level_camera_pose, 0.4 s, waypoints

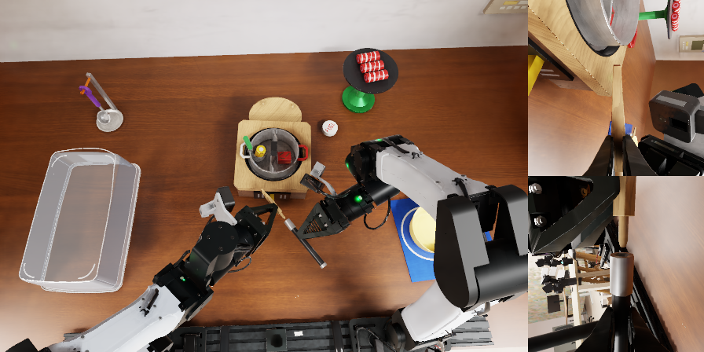R 78 662 136, -82 37 -43, 29 92 24, 10. L 13 661 184, 62 38 69, 31 -92 23, 7. Camera 796, 0 93 36, 100 0 0
R519665284418537457529592524010 L503665296562538569531408523007

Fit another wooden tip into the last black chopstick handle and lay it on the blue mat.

R519665284418537457529592524000 L505665294563539567532408523000
